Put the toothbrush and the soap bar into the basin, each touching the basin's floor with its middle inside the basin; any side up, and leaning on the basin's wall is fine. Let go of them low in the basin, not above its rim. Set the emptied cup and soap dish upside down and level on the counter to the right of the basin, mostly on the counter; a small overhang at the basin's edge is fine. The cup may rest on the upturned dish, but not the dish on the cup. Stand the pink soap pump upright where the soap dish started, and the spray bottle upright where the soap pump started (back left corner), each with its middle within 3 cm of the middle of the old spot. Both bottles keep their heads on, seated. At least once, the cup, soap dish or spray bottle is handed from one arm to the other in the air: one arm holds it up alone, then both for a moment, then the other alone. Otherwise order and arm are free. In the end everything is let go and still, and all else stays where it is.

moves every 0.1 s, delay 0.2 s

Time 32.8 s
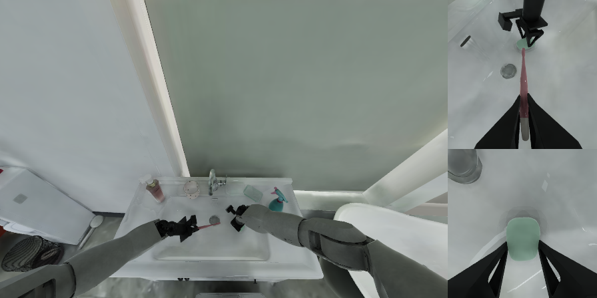C545 R526755334495600508571499570053e592632273 L468728319569569521531499405011e386620238 E500544

R499497502 L509525497500501497490
R499497502 L509522497
R499498502 L505519502
R499498502 L500519506501499499490
R499498502 L502513505
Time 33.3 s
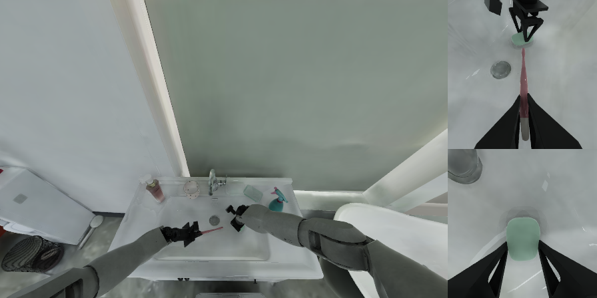C545 R526755334494600508571499570052e591632273 L471742317573565521530498405011e395628238 E500544

R499498501e500502496 L504510503
R499498501e500502496 L503508503
R501500498 L502507503
R502502496 L501505503
L502502503
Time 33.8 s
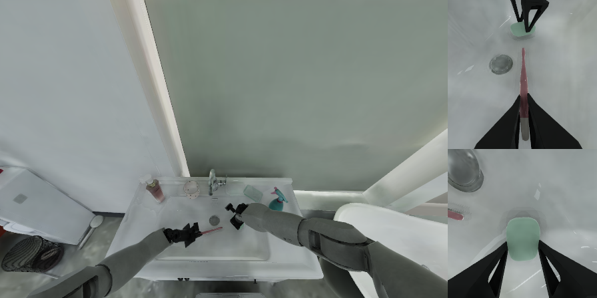C545 R525754336493599509571498570052e591632273 L470750319573565524532499405011e402633240 E500544

L502502503
L502503503
L502504502
L503502503
L502499503
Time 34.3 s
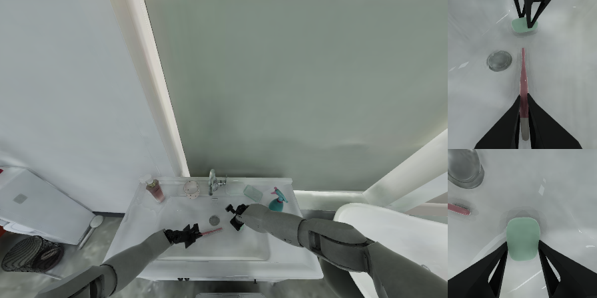C545 R525754335494599508571499570052e591633273 L470754318572565524532499405011e405635240 E500544

L502497504
L501496504
L501496504
L501496504
L501496504
L501497503
